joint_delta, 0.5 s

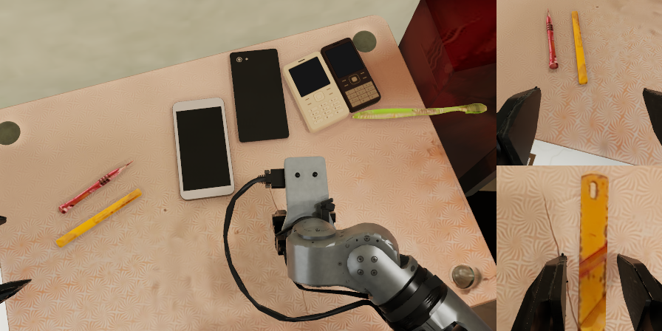R joints -21 -23 24 -13 88 45 -76, 260 -114 12, 45 -8 -89, -17 -99 0, 38. L joints -45 64 -56 61 -53 -32 -82, 280 240 71, 22 -78 -59, -96 -28 2, 79. Camera 98 -10 735, 32 -7 -94, -22 -98 0

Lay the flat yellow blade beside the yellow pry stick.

R500500502505495500501475 L500500500500500500500501
